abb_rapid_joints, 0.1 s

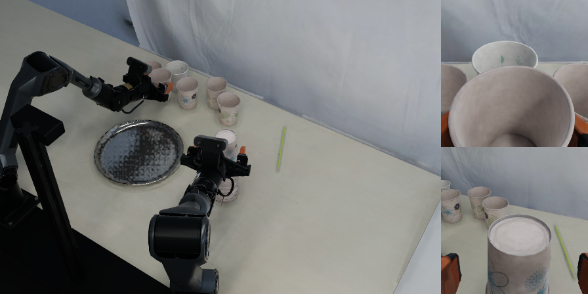R joints 20 67 -18 17 -31 -13, 311 -169 211, 92 30 -26, 31 -95 2, 91. L joints -13 127 -66 -12 -36 8, 549 202 87, 94 -8 -34, -8 -100 1, 67. Camera -496 -666 1215, 59 36 -72, 53 -85 0
T_ROB_R: MoveAbsJ [19.9,66.5,-18.2,16.6,-30.6,-12.8], vmax, fine, tool0;
T_ROB_R: g_MoveTo 91.5;
T_ROB_L: MoveAbsJ [-13.5,126.8,-65.6,-11.8,-35.5,8.4], vmax, fine, tool0;
T_ROB_L: g_MoveTo 66.6;

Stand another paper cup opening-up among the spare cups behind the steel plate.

T_ROB_R: MoveAbsJ [17.0,74.3,-23.0,8.8,-34.3,-5.8], vmax, fine, tool0;
T_ROB_R: g_MoveTo 91.1;
T_ROB_L: MoveAbsJ [-13.4,130.2,-65.5,-9.3,-39.5,6.8], vmax, fine, tool0;
T_ROB_L: g_MoveTo 60.7;
